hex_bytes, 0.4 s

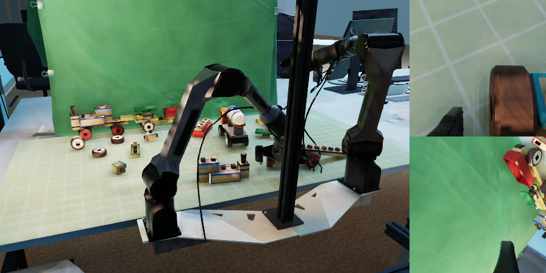R 293 214 1234, -76 40 51, -20 60 -77, 51. L 241 471 993, 7 72 69, 99 2 -12, 99. Camera 499, 0 36 93, 100 0 0

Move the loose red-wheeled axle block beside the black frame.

8008008008008008007B98057F781180080080000A
